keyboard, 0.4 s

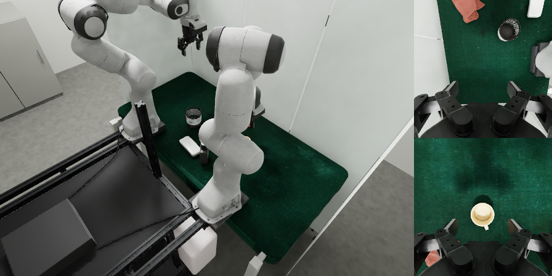R 199 973 919, 10 99 -10, -76 1 -65, 85. L -82 721 1254, 2 100 2, -76 3 -65, 85. Camera 1079, 0 75 67, 100 0 0

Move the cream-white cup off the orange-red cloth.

R> f7
